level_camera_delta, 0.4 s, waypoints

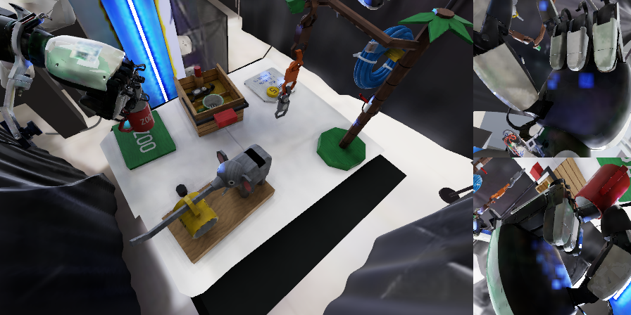R -218 315 312, 7 95 31, -99 4 10, 2, tips 16 85 74, 15 57 77, 15 73 13, 34 72 4, 50 73 -9. L 228 147 386, -21 82 -53, -23 -57 -79, 34, tips 35 -105 68, 35 -44 70, 19 -73 9, 32 -72 -5, 47 -70 -19. Camera 402, 2 85 52, 100 -2 0

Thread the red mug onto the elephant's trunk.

R490493459472477508498t500500500i500500500l500500500 L500500500500500500503t500500500i500500500
